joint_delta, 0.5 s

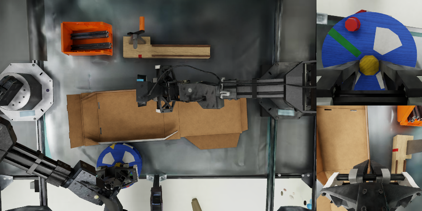R joints 0 19 19 -9 27 6, 9 9 46, 7 43 -90, 100 2 9, 2. L joints -39 19 8 2 62 42, -264 133 74, -1 -3 -100, -13 99 -3, 30. Camera -22 5 864, -3 -1 -100, 0 -100 1

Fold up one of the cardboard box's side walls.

R500507500500501495498 L492526498496490494470
